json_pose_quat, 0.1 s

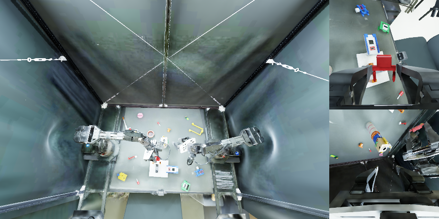R 11 -97 320, 32 65 -69, -46 74 48, 56. L -92 43 240, -49 -49 -72, -87 27 41, 42. Camera -196 16 1252, 43 -2 -90, 1 -100 3
{"right": {"position": [0.011, -0.097, 0.320], "rotation": [0.239, -0.175, 0.903, 0.312], "gripper": 0.056}, "left": {"position": [-0.092, 0.043, 0.240], "rotation": [0.372, 0.602, -0.706, 0.028], "gripper": 0.042}}

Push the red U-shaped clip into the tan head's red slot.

{"right": {"position": [-0.018, -0.078, 0.305], "rotation": [0.259, -0.223, 0.879, 0.332], "gripper": 0.054}, "left": {"position": [-0.107, 0.032, 0.248], "rotation": [0.399, 0.589, -0.703, 0.027], "gripper": 0.031}}
